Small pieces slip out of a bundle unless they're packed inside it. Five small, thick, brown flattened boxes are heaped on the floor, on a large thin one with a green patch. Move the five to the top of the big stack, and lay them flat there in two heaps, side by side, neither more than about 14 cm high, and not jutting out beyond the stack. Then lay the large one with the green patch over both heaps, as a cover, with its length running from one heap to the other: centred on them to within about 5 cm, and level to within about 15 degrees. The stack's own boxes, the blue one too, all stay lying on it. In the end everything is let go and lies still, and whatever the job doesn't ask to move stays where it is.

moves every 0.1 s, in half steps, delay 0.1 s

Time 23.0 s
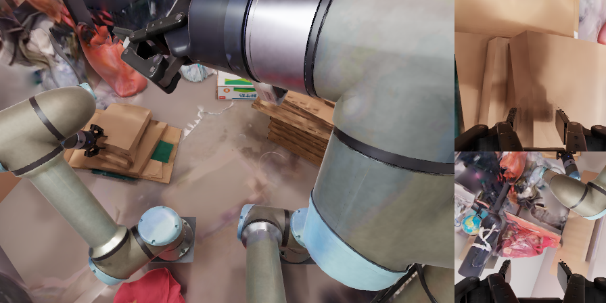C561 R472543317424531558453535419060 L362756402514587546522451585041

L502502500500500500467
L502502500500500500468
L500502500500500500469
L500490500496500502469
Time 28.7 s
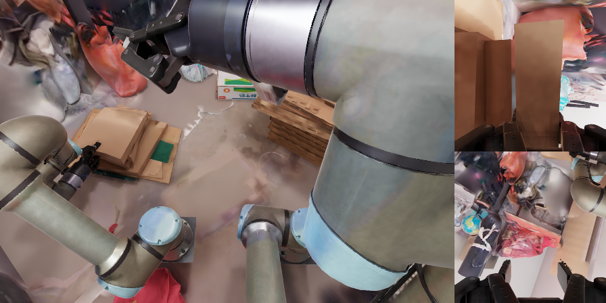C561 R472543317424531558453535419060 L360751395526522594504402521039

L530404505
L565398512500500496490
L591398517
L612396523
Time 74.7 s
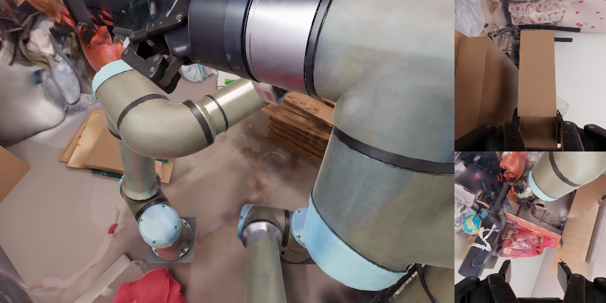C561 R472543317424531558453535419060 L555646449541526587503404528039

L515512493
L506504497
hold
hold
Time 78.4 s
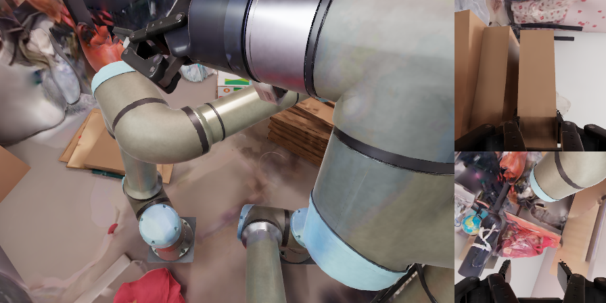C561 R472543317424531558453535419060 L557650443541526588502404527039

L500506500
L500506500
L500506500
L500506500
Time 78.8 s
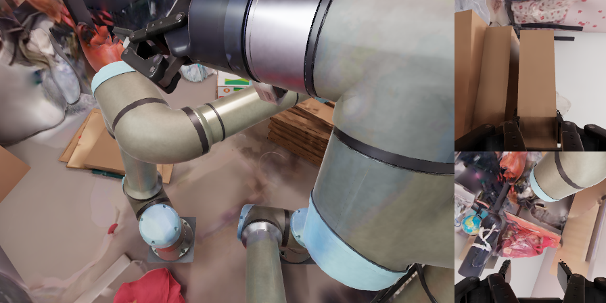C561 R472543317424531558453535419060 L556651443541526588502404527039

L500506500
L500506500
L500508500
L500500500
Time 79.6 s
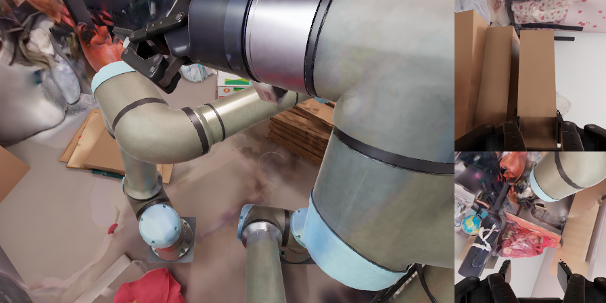C561 R472543317424531558453535419060 L556651443541526588502404527039

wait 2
L500500502
L500498502
hold
L500498502
hold
L500498502
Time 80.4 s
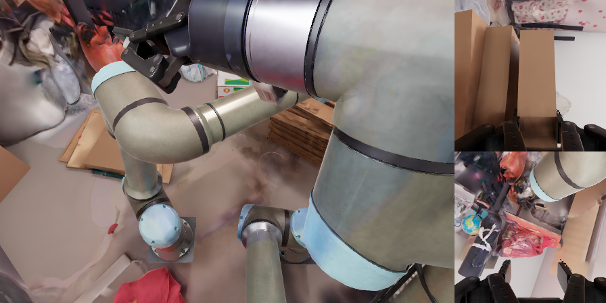C561 R472543317424531558453535419060 L557651443541526587502404528039

L500498502500500500514
L502496504
L502494504498500500514
L502494504498500502509
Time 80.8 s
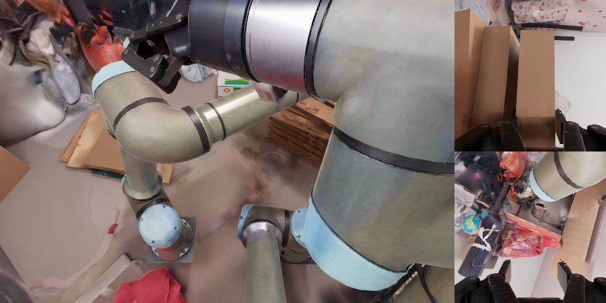C561 R472543317424531558453535419060 L557650444541526587502404528048

L496494496489500505510
L493494489485500507510
L483494466487500505509
L475498449
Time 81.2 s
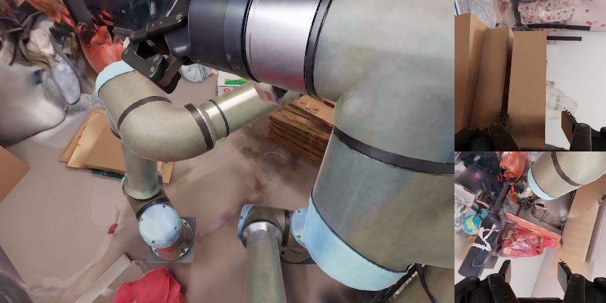C561 R472543317424531558453535419060 L556649442540533586505406534063

L468496431
L466492431
L473490443
L480492458
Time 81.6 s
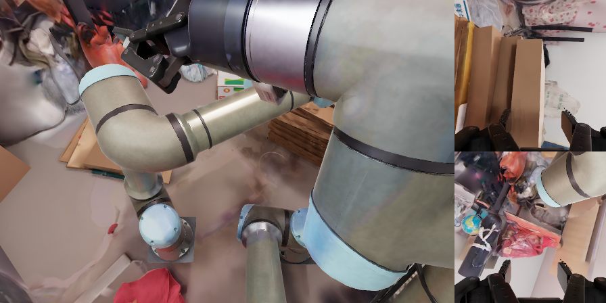C561 R472543317424531558453535419060 L551648431540534585506406535062

L490496479
L495498489
hold
hold
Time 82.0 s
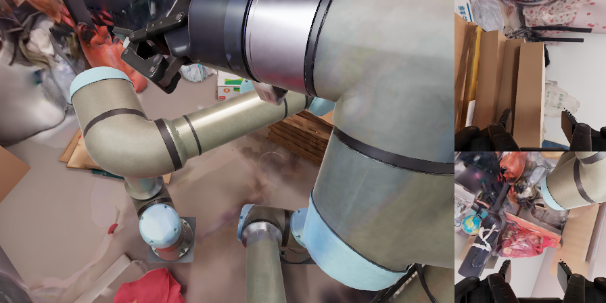C561 R472543317424531558453535419060 L549648427540534585506406535062

L487498493
L477498486
L445498469504498502500
L424500457508498503500
L389498439512500503494
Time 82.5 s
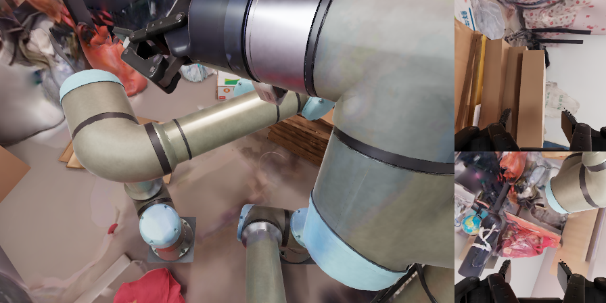C561 R472543317424531558453535419060 L542648424539533586506406534062

L376498432512500503494
L360500428510500503490
L360504432508498503500
L355512444506498503494
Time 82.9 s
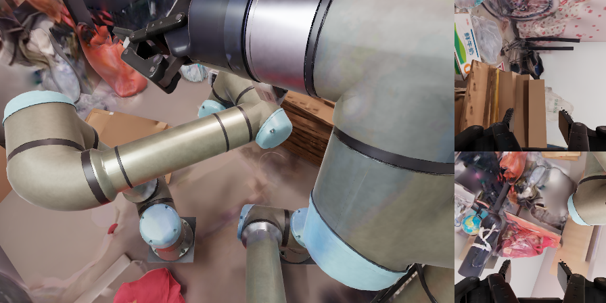C561 R472543317424531558453535419060 L519648412538528588508404527054

L354520454504496504500
L348530470
L348538476498496504500
L352544488494496503500
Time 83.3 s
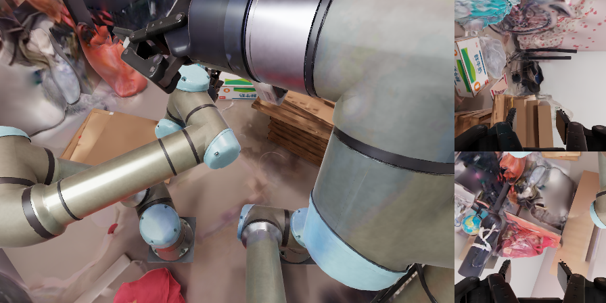C561 R472543317424531558453535419060 L492652404536527589510404526051

L360548495492494503500
L367546501492494503500
L375544502494494503500
L379544503492496503500
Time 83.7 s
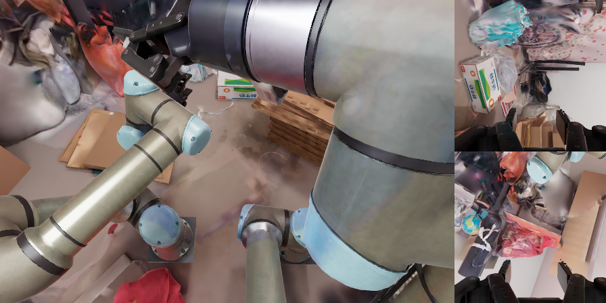C561 R472543317424531558453535419060 L466660403532532589510405530051

L379546503492496503500
L375546502492496503500
L371546502494494503500
L363556499492494503500
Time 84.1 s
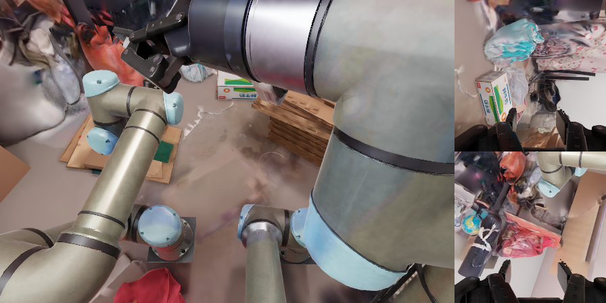C561 R472543317424531558453535419060 L444668403529537588512407536051

L360564497490494503500
L360576491488494503500
L365580487488494503500
L373592480485496505500
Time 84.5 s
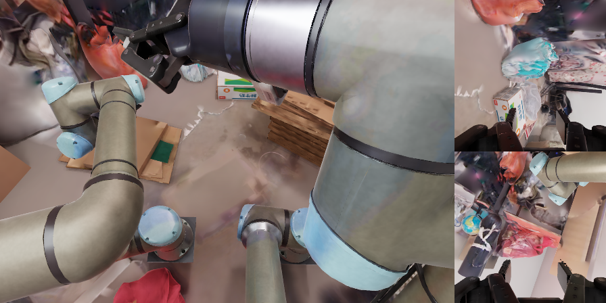C561 R472543317424531558453535419060 L419681402525544586512410542050

L378598476485496505500
L389610467484496504500
L395614464484494504500
L407622459482496504500
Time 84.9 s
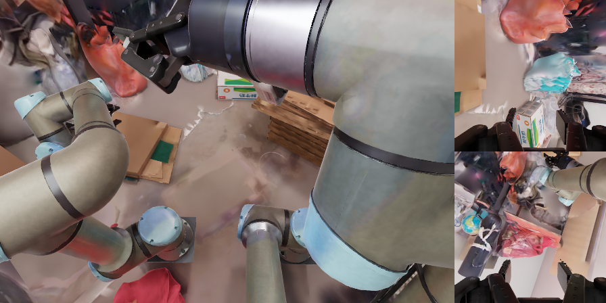C561 R472543317424531558453535419060 L397699397521553582513415551050

L414626456482496504500
L426632451480496504500
L433636447480496504500
L437638446480496504500
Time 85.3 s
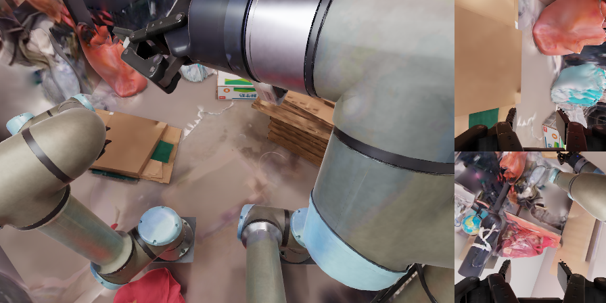C561 R472543317424531558453535419060 L382722389517563576514422561050

L437638446482496504500
L439638446482496504500
L441638446480498504500
L446622453482498504500
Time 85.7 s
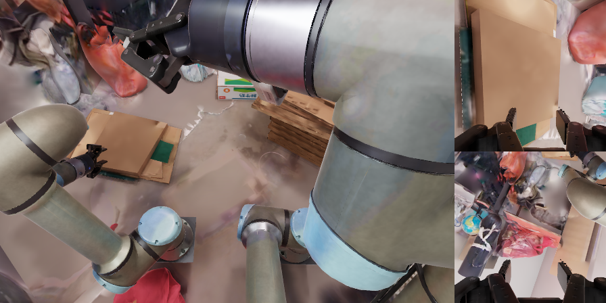C561 R472543317424531558453535419060 L370748379514572568514431571050

L454606457484498502500
L469572471490498503500
L480548480494498501500
L491520491
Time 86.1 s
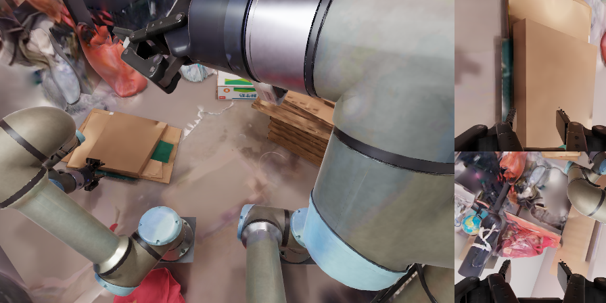C561 R472543317424531558453535419060 L363765372512579561515438577050

L494510495
hold
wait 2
L501510506
L503518512
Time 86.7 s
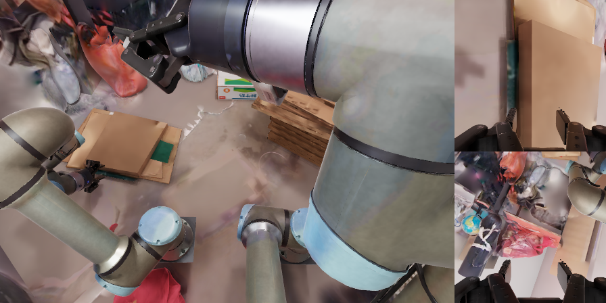C561 R472543317424531558453535419060 L362767371511579560514439578050

L505540531
L508556543
L509562549
L510558543
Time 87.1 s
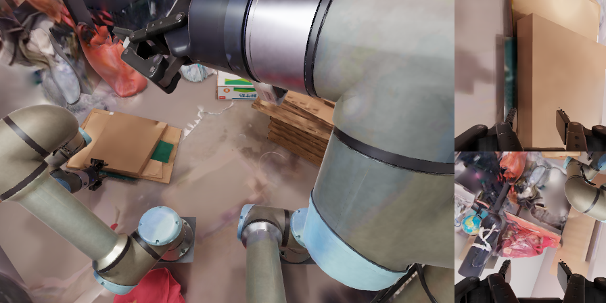C561 R472543317424531558453535419060 L363774376511579560514438578050

L507548537
L507544533
L504532524
L504526520
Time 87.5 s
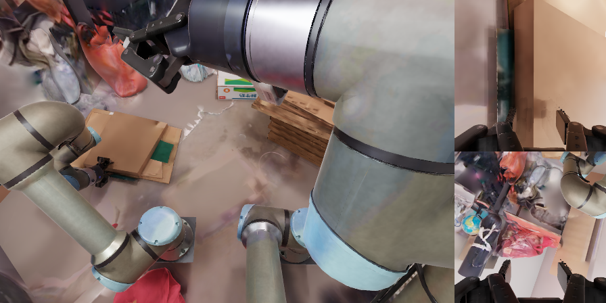C561 R472543317424531558453535419060 L364783383511579560514438578050

L503514510500502500460
L503508506500502500460
L502500500500500500460
L500502496500500500466
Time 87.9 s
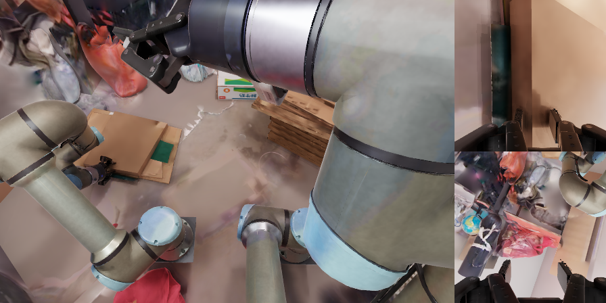C561 R472543317424531558453535419060 L365785386512578561515438577032

L500498498498498500471
L500502498498498500472
L500492498494498501472
L500482498494500501490
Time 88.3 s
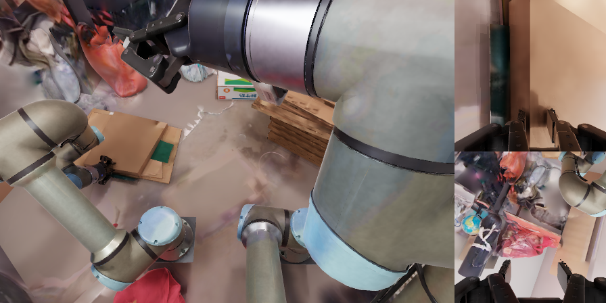C561 R472543317424531558453535419060 L365785386512579560514438577028

L499472490490500501490
L499468486490500501490
L496480459494502501476
L496492437498502500482
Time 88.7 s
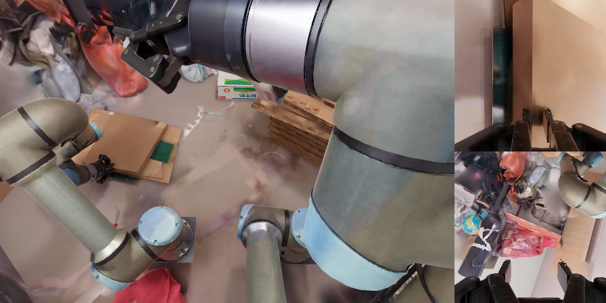C561 R472543317424531558453535419060 L365781383511582556515443581016

L494500417502500500487
L496500417502500500495
L494498439
L496498459
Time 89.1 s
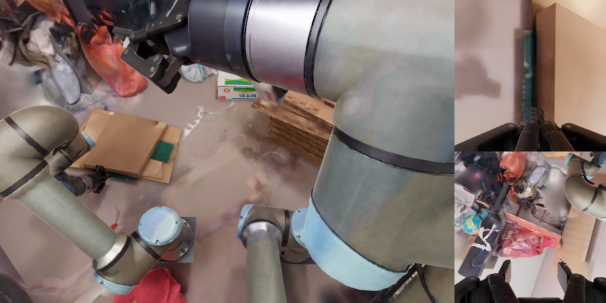C561 R472543317424531558453535419060 L363781370511582556515443581000

L500500482
L501500490
hold
hold
